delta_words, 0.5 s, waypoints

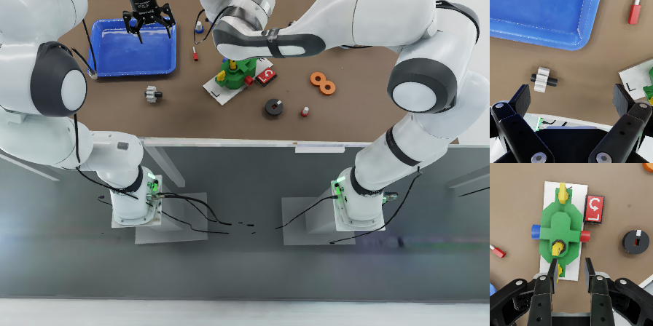R -17 810 637, 14 98 16, 74 0 -67, 36. L -282 820 692, 5 97 -24, 97 1 24, 89. Camera 1001, 1 95 31, 100 -1 0

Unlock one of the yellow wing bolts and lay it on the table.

R left 60 down 22 near 22 tipaway 1 cw 4 tipright 2 open 1 L left 4 up 10 near 3 tipnear 1 cw 2 tipright 1 close 1
